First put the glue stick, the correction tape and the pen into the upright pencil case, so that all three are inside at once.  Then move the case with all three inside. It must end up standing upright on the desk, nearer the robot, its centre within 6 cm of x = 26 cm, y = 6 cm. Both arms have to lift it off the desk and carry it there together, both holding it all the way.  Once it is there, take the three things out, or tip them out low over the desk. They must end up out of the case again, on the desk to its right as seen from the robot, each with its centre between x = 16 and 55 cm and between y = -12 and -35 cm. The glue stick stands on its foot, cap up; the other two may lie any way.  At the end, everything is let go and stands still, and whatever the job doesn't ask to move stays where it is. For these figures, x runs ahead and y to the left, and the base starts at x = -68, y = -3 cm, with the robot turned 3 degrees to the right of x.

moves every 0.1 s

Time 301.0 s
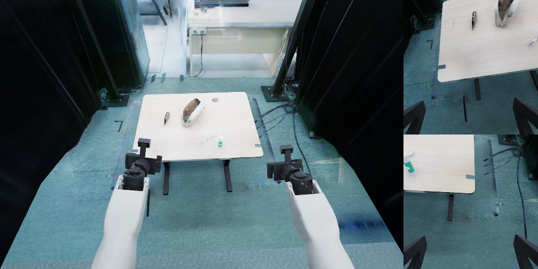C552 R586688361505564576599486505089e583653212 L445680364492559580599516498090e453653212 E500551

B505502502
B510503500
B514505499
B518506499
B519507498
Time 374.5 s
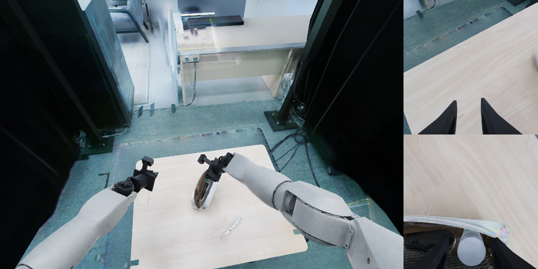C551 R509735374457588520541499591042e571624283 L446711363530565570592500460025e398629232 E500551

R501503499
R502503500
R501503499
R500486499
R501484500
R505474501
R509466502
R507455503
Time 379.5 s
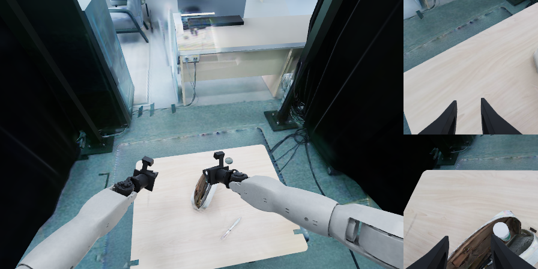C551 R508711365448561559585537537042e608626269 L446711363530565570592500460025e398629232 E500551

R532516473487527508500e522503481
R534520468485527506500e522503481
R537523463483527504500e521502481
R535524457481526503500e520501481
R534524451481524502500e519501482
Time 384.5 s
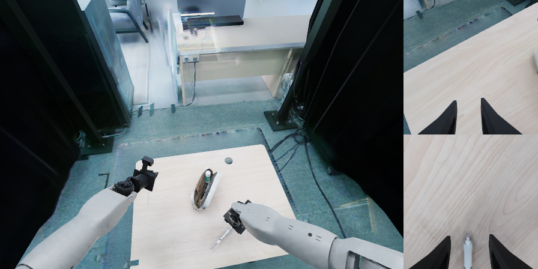C551 R540750316508599507568500427039e605637253 L446711363530565570592500460025e398629232 E500551

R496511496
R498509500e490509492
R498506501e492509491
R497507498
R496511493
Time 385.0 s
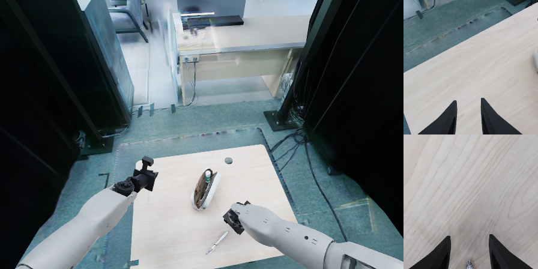C551 R540753316508599507568500427039e602639250 L446711363530565570592500460025e398629232 E500551

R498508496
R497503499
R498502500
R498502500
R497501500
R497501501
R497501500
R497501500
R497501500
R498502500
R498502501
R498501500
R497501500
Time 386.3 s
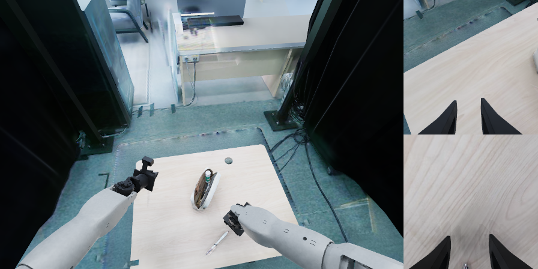C551 R540754315508599507568499427039e601639250 L446711363530565570592500460025e398629232 E500551

R498502500
R499501501
R498501501
R498501500
R499502500
R498502500
R498501500
R498501501
R498501501
hold
R498501500
R498502500
R492491494
R484480487
R475484480
R474496476
R482503478
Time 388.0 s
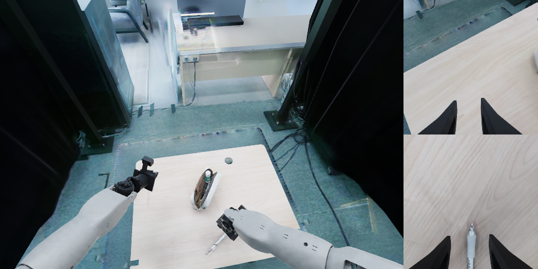C551 R531748309508599507569500427039e602640248 L446711363530565570592500460025e398629232 E500551

R481504480
R482503485
R482502487
R485502489
R491505494
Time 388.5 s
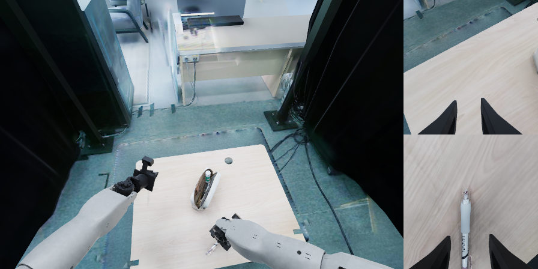C551 R524750301508599506569499428039e599642246 L446711363530565570592500460025e398629232 E500551

R495509496
R496509498
R497509498
R497509497
R497509497
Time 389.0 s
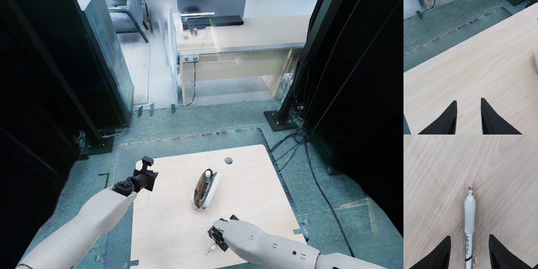C551 R522753301508599507569500427039e596642246 L446711363530565570592500460025e398629232 E500551

R498509498
R499507498
R500504498
R499502499
R499502499
R500502499
R499502499
R500502499
R500502499
R499502499
R500503499
R500502499
R499502499
R499502499
R500502499
R499502499
R500502499
R500502499
R500502499
R500502499
R500502499
R500502499
R500503499
R500502500
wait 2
R499505500500500500495
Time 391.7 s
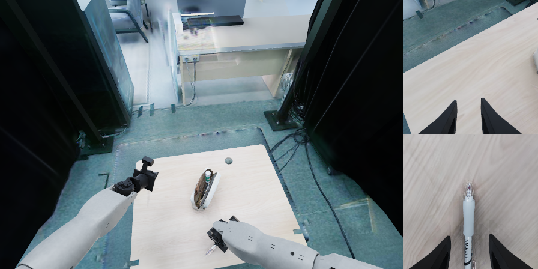C551 R522754300508599507568500427037e595643246 L446711363530565570592500460025e398629232 E500551

R499508500500500500495
R499507500500500500490
R499504499500500500490
R499502500500500500490
R499502500500500500490
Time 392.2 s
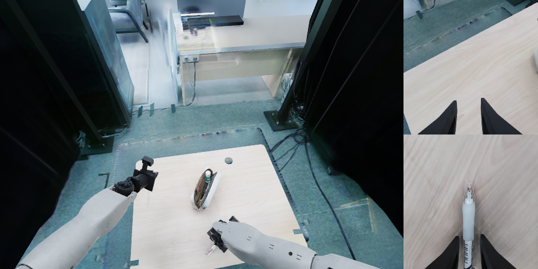C551 R522756300508599507568499427019e594643246 L446711363530565570592500460025e398629232 E500551

R499502500500500500490
R499502500500500500492
R499501500500500500494
R500501500500500500495
R500501500500500500495
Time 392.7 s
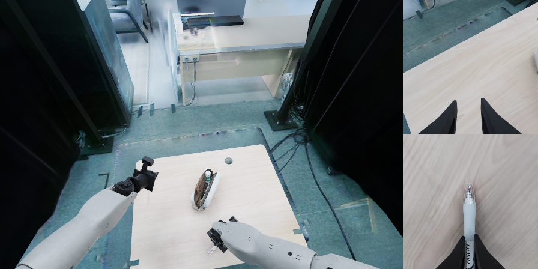C551 R522756300508599507568499427009e594643246 L446711363530565570592500460025e398629232 E500551

R501502500500500500495
R501502500500500500505
hold
hold
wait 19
R500488501 L509508490503501499500
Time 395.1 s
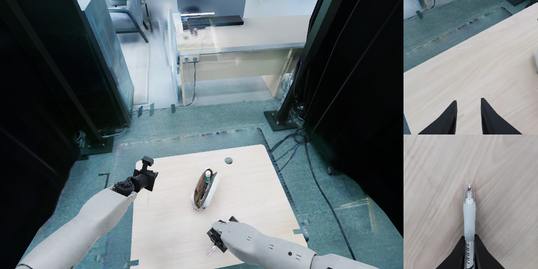C551 R521755300508599506569499427009e594643246 L446711363530564571592500460024e398630231 E500551

R499475502 L518515480505501499500
R499469504 L524523471505501499500
R500470516503498501500 L528526468504501498500
R499467532506496501500 L527523471505501498500
R497466537507496502500 L524519474505500498500
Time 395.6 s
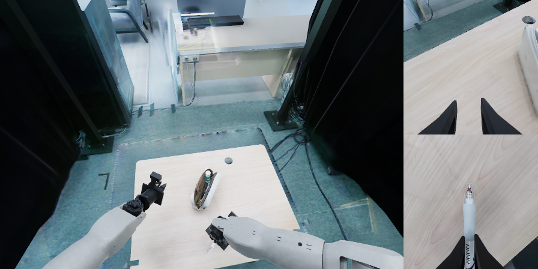C551 R519742303506599509572502431009e602637254 L457718352533555577591502459024e402633224 E500551

R493469533507495503500 L523519474505500498500
R492472530506494503500 L523520474505500499500
R493476526505494502500 L522522473504500499500
R495484519504496502500 L516516481
R494483522504496502500 L516515482503501499500
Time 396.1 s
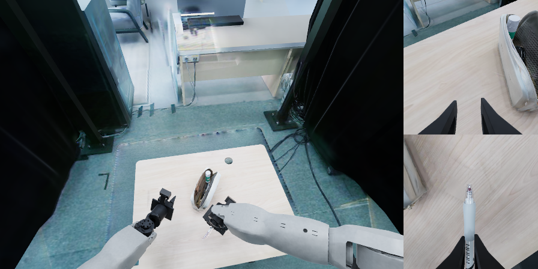C551 R515730314501599517578510438009e605632262 L467726340535548580591503458024e408638217 E500551

R493479526505495502500 L518516480506501499500
R492476530506494503500 L519520476506500499500e520513484
R494483523505496502500 L517517479e515510487
R495487524504496501500 L519517478501500498500
R492487528505495502500 L518517478504500499500
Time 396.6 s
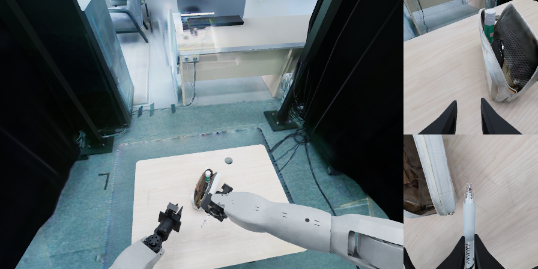C551 R512721325495597524582518446009e605629267 L475732331536541584591506458024e414641212 E500551

R489485533506494503500e494498510 L518518478506499499500
R488489537506494503500 L523520475505500498500
R485492538506494503500 L526522473504501498500
R486495536505495502500 L522519478504500499500
R489496525503496502500 L514512487503500499500
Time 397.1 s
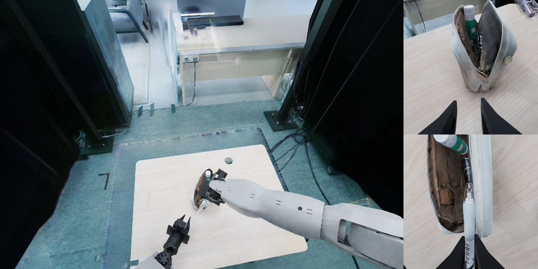C551 R507717341488594532586526457009e601627272 L485739321537531587591508459024e423645209 E500551

R491498521503497502500 L510509497
R493500521503497501500 L507508505
R494501520503497501500 L506508507
R492498517503498501500e490504501 L507504509
R494498514502498501500e492505499 L508503506
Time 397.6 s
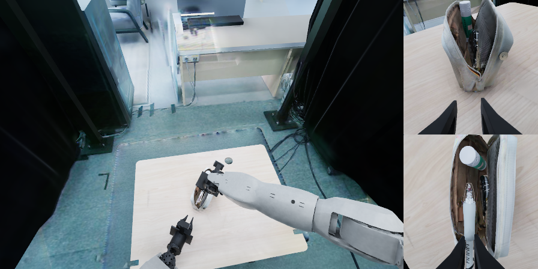C551 R504715351484592536588530463009e597626275 L487743323537531588591508459024e428647211 E500551

R494500510 L505504504501500500500
R496504504501499500500 L504504503
R497502506502499500500 L504504503
R496501508 L505503504
R496501509501499501500 L505503504
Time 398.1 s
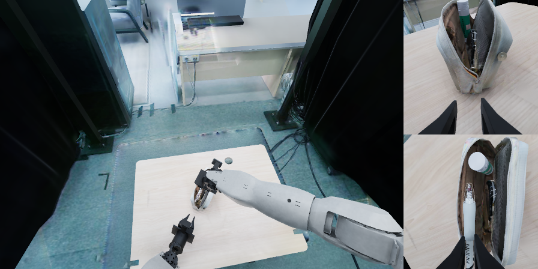C551 R502717353482592536588531464009e595627275 L489744324537531588591508459024e430647213 E500551

R497500507 L503502503
R498498505 L502501502
R499499503
R499500502 L501502500
R499500502 L501502500
R499500502
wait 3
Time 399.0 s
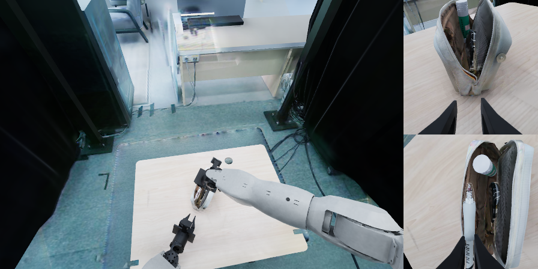C551 R502716354482591537588532465009e594627276 L490744324537530588591508459024e431648213 E500551

hold
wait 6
R501516502499499498500 L500501500501500500540
R502530504498499495500 L500501500501500500540
R502535502497500493500 L500502500500500500540
R498532500497500494500 L500502500500500500533
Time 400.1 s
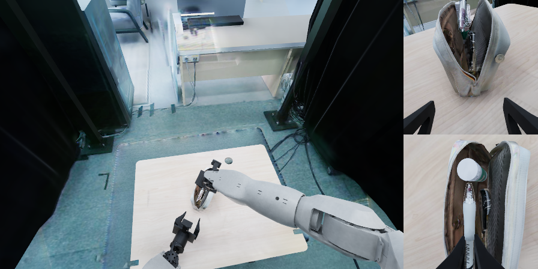C551 R504727356489593534590524464009e587628277 L490744324537530588591508459076e431648213 E500551

R497520499498500496500 L500502500500500500521
R496517499498500496500 L500502500500500500508
R498519498498501495500
R500521498498501495500
R497512498
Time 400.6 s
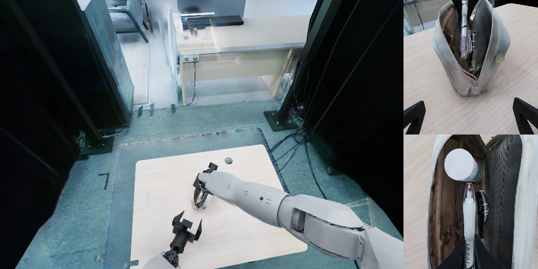C551 R503735357495595532591517463009e577629278 L490744324537530588591508459090e431648213 E500551

R498510498499500498500
R501511498499501497500
R500512498499501497500
R498510498499500498500
R498510497498500498500
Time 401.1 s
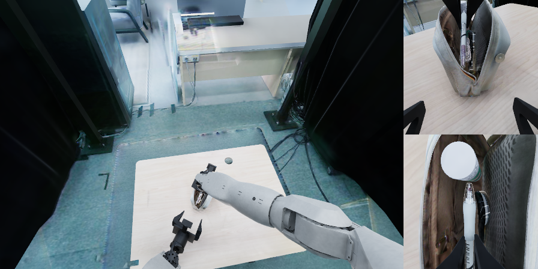C551 R503738357499595531592513462009e571629278 L490744324537530588591508459090e431648213 E500551

R499510498498500497500
R500510498
R498507498
R500504498
R501503498
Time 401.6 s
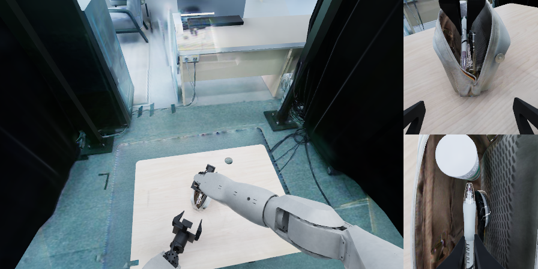C551 R502740357501596530592510462009e567629278 L490744324537530588591508459090e431648213 E500551

R501503498
R501503498
R501503498
R501503498
R502503498
R501503499
R501503499
R500503499
R500502499
R500502499
R501502499
R501503499
R501503499
R500502499
R500502499
R501503499
R501502499
R500502499
R501503499
R500503499
R501502499
R500502499
R501503499500500500514
R500502499500500500511
R501502499500500499506
R500503499
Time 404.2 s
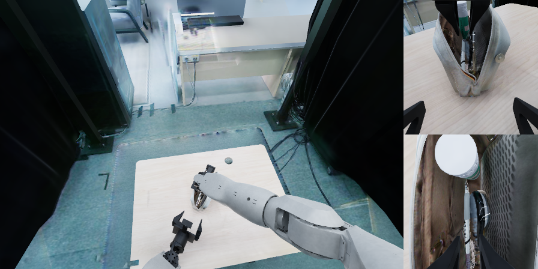C551 R502741357502596530592510462019e568629278 L490744324537530588591508459090e431648213 E500551

R500503499
R500502499
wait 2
R500485500501500503500
R500468500502500507500
R504460502503501508500
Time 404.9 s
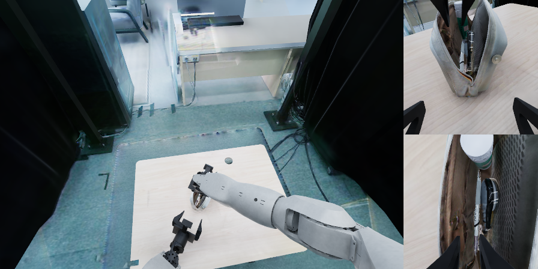C551 R499732354495595531592517464019e576629277 L490744324537530588591508459090e431648213 E500551

R511460504504502507500
R522470501502501508500
R528481497500500508500
R526492497499500505500
R525499497498500503500
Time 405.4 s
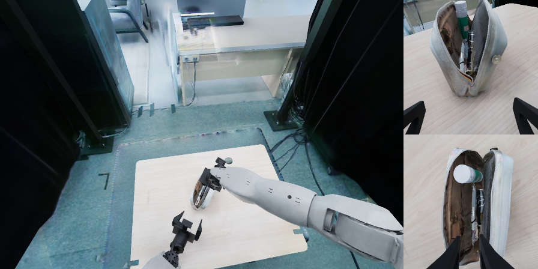C551 R509720356485593533589528463019e596626276 L490744324537530588591508459090e431648213 E500551

R520501495498500504500e519505487
R514501494498500504500e516507486
R513504492498500503500
R511504493
R510502496499500502500
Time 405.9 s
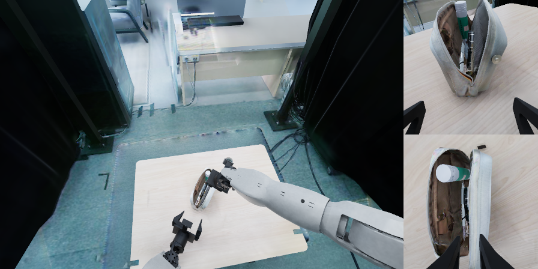C551 R515720353480593531588531463019e602627272 L490744324537530588591508459090e431648213 E500551

R510501498
R509500499499500502500
R508501498499500503500e506506490
R507502498e504508489
R505505495
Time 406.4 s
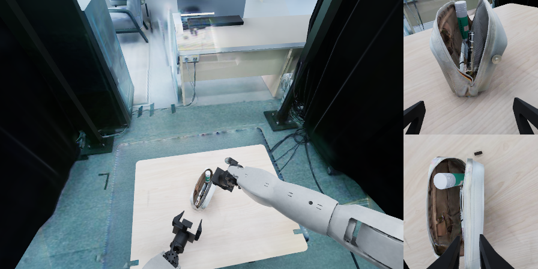C551 R519718354477592531586534462019e605628269 L490744324537530588591508459090e431648213 E500551

R501506494
R499502498
hold
hold
hold
hold
hold
hold
R500502500
R500502499
hold
hold
hold
R501502501
R501502501
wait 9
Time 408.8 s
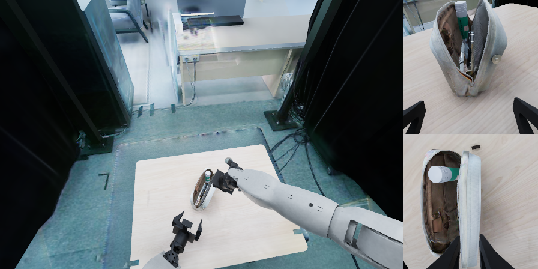C551 R519719352477593530586534463019e604628268 L490744324537530588591508459090e432648214 E500551

R495515503500500500536 L506505512
R491528507500501500536 L511509524
R490533508499501499522 L516507530
R485528506 L516504530
R489515504 L510502517
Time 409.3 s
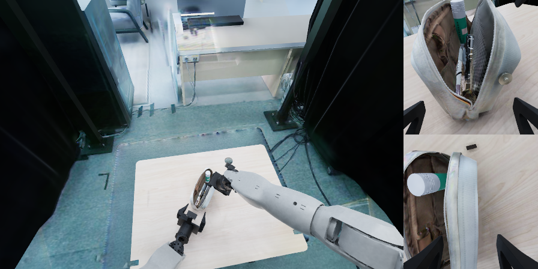C551 R516731355478593529586533461054e596631270 L495747335537529588591509459090e440649223 E500551

R492514503e483508498 L505505512
R494516504e482508497 L503507510
R498518505 L503508511
R495515498 L505502510
R494508498 L506501510
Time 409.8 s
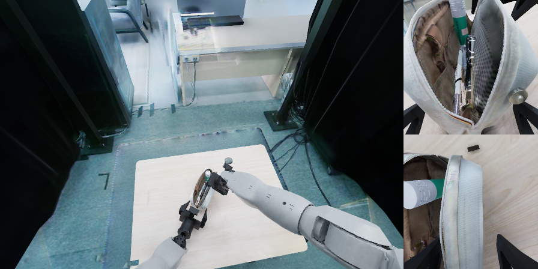C551 R515736358478593529586533461054e589632270 L497749339537530588591509459090e445650228 E500551

R497503500 L504503508
L503505507
L503504507
L503503508
L504503508
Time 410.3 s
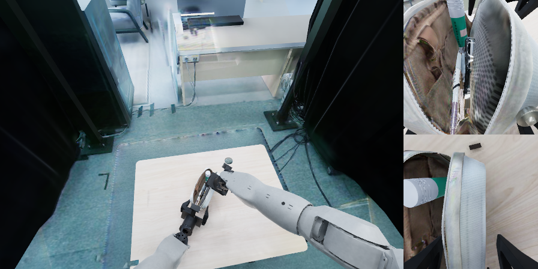C551 R515737358478593530586533461054e588633270 L498750342537530588591509459090e449649231 E500551

L502502506
L501501503
L500501501
L499502500
L499502499
L499502499
L499502500
L499503500
L499502500
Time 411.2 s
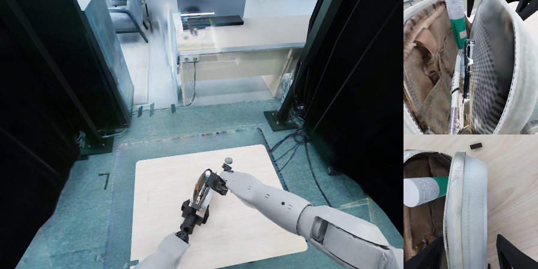C551 R514736358478593530586533461054e588633270 L499750343537530588591509459090e451649233 E500551

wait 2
L499502500
R500502500500500500494 L499502500499499500494
R500501500500500500494 L500502499499499500494
R500501500500500500488 L500502499500500500488
R501502500500500500488 L499502499500500500488
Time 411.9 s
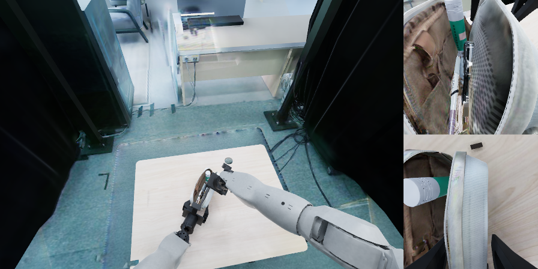C551 R514736358477593530586533461041e588633270 L499750344537529588591508459078e451649233 E500551

R502502500500500500488 L499502500500500500488
R501502500500500500488 L499503499500500500488
R501502500500500500488 L499502499500500500494
R501502500500500500488 L498503498499499500494
R502502500500500500488 L499503499500499500494
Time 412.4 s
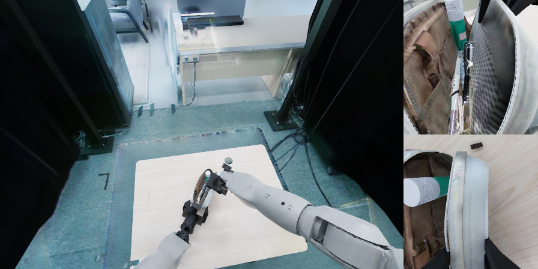C551 R514736358477593530586533462026e588633270 L499750344537529588591508459077e450649233 E500551

R502502501500500500494 L499502500500500500504
R501501501500501500494 L499502500
R500501500500500500494 L499503499
R500502499500500500504 L499503499
R501502500 L499502499
R501502500 L499503499
L499503499
L499502500
L498503499
L499503499
L499503499
L498503499
L498503499
L498503499
L499503499
L499503499
L499503499
L498503499
L498503499
L498503499
L499503499
L499503499
L499502500
L498502500
L498502500
L499502499
L499502500
R500490500 L499491500
R499478500 L500479500
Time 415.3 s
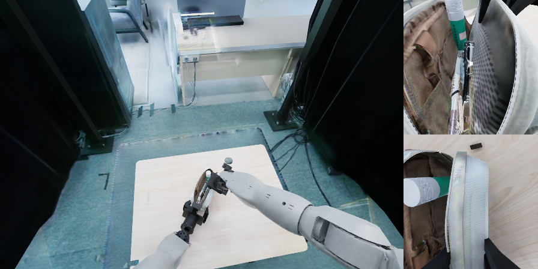C551 R515735357479593529586532461026e590632269 L500748343537530588591508459077e448649231 E500551

R497476493 L497476494
R498479488501501501500 L496480488
R497488476501502501500 L493490476500502500500
R496497465500503501500 L493497467500503500500
R497502473 L493503474
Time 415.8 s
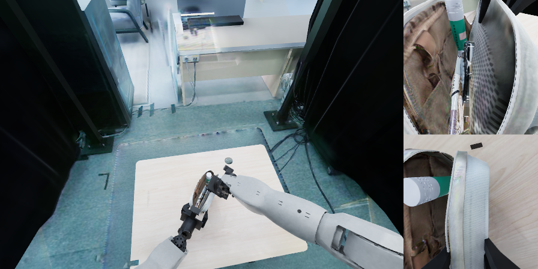C551 R514727348479593530585533459026e599633265 L498740334540530586589509455077e436648221 E500551

R498503473500502501500 L493503474499501500500
R498501470500503500500 L495500471500501499500
R494498475 L494499477
R496500473501502501500 L494501474500501500500
R497501467501503500500 L493502469500502500500
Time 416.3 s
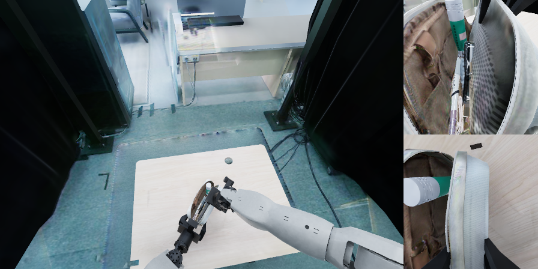C551 R513727335480593531583532455025e604635257 L497740322544530585587509452077e429647212 E500551

R495500472 L495501474
R496501471500502501500 L494503472499502499500e492498479
R497500468500503500500 L493501469500502499500e491497476
R496499474e510500493 L494500476
R496504474501502501500e508500495 L495505475500501500500
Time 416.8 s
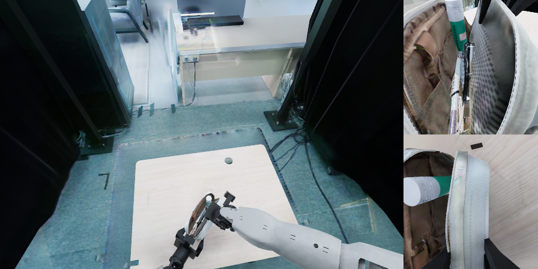C551 R512728319481593531581532451025e608636250 L495741307548530582585508447077e424645203 E500551

R498504477501502500500 L494506477500501500500
R498501485 L495503485
R498507492 L497509490
R498512494 L497513494
R499512497 L498513496
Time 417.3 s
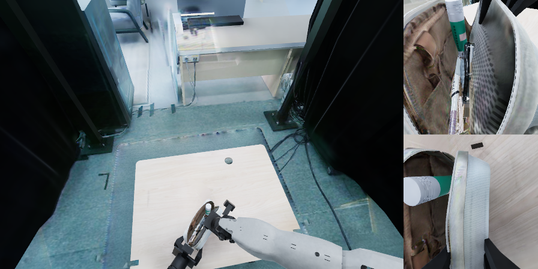C551 R511732312481593531580532450025e609637248 L494744300550530581584509446077e424645200 E500551

R500510500 L499511498
R500508503e498501505 L499509502
R500507504e497500506 L499508505
R500506506 L499507505
R500506505 L499507505
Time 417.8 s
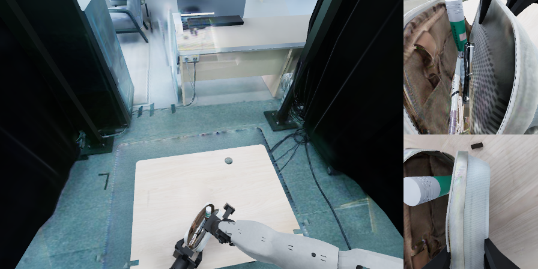C551 R511736311482593531580532450025e608637248 L494749299550530581584508446077e427646202 E500551

R499507504 L498507504
R499506503 L498506503
R497503502 L499504502
R498501502 L499503501
R498501501 L499502501
R498501501 L499502501
R498501501 L499502501
R498501502 L499502501
R498501502 L500502501
R498501501 L499502501
hold
R499501501
R499501501
hold
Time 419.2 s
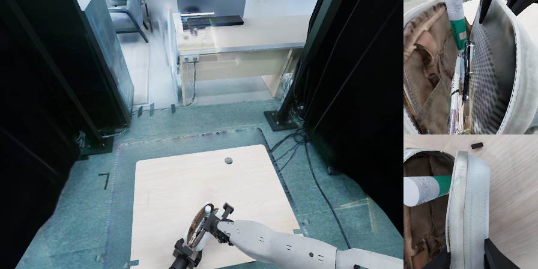C551 R511737312482593532581533451025e607638249 L494750300549529582584508446077e429646203 E500551

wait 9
R501502501
hold
hold
hold
R500501500500501500523 L501502500500501500514
